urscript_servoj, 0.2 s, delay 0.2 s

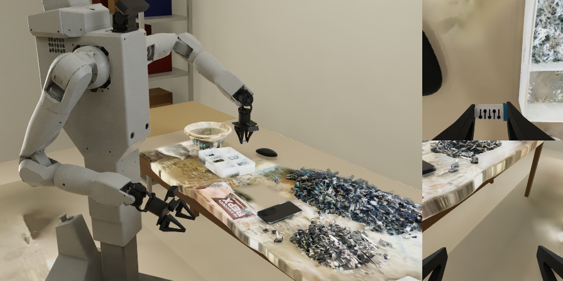R joints 31 -4 -2 118 -5 -18 1, 443 -242 42, 93 3 -36, 2 -100 -2, 89. L joints 81 88 -111 -105 37 53 38, 414 511 85, 0 0 -100, -70 -71 0, 30. Torso joints -207. Base. Camera 1045 -1594 886, -33 88 -34, 93 36 0
servoj([0.5486, -0.0657, -0.0366, 2.0561, -0.0798, -0.3056, 0.0254]) # right
rq_move(3) # right
servoj([1.4216, 1.5311, -1.9408, -1.8316, 0.6422, 0.9179, 0.6554]) # left
rq_move(169) # left
set_torso([-0.207])
set_base([0.000, 0.000, 0.0000])

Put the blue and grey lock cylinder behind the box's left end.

servoj([0.5486, -0.0657, -0.0366, 2.0541, -0.0797, -0.3025, 0.0256]) # right
servoj([1.3300, 1.5037, -1.9404, -1.7373, 0.6674, 0.8179, 0.5967]) # left
rq_move(255) # left
set_base([0.000, 0.000, 0.0002])
